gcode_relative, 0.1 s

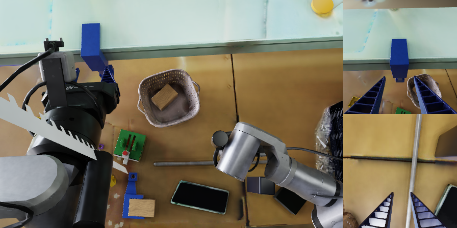R 325 -184 69, 7 -18 -98, -99 -9 -5, 35. L 457 160 455, 86 4 -50, 6 -100 1, 56. Camera 253 2 924, 24 0 -97, 0 -100 0

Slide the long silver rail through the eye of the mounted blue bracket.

T1 G91 G1 X-4.1 Y-1.8 Z-1.9 A0.1 B0.7 C-0.5 S34.1
T2 G91 G1 X0.0 Y0.0 Z0.0 A0.0 B0.0 C0.0 S56.4
